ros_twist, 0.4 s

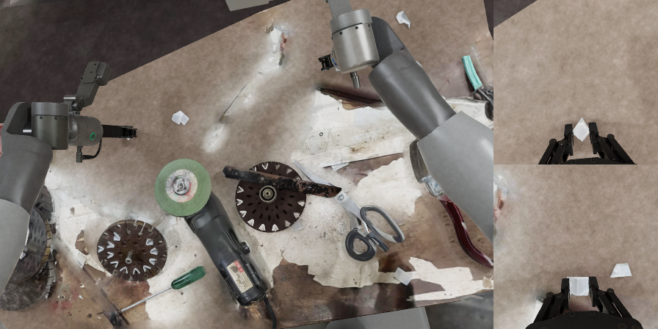R 575 -124 37, 38 1 -93, 4 -100 0, 24. L 546 362 13, 28 -8 -96, -27 -96 0, 20. Camera 158 -47 850, 29 17 -94, -16 -96 -22

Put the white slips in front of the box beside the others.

right_twist: {linear: {x: -0.040, y: 0.184, z: -0.018}, angular: {x: 0.02, y: 0.00, z: 0.05}}
right_gripper: {position: 0.019}
left_twist: {linear: {x: -0.004, y: 0.001, z: 0.071}, angular: {x: 0.00, y: 0.00, z: 0.01}}
left_gripper: {position: 0.015}
